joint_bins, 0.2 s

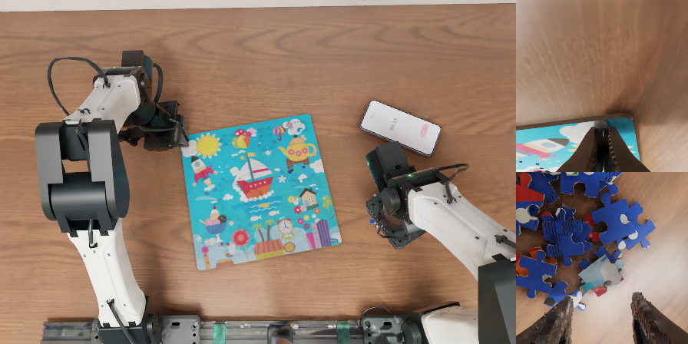R joints 15 87 39 -44 10 74, 208 -228 37, 2 -18 -98, -86 -51 8, 41. L joints 2 128 89 -53 22 -83, 401 208 20, -2 -36 -93, 100 -7 0, 0. Camera 27 30 890, 33 1 -95, 0 -100 -2

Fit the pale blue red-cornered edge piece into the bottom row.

124 133 128 130 127 142 114 128 128 128 128 128 128 0
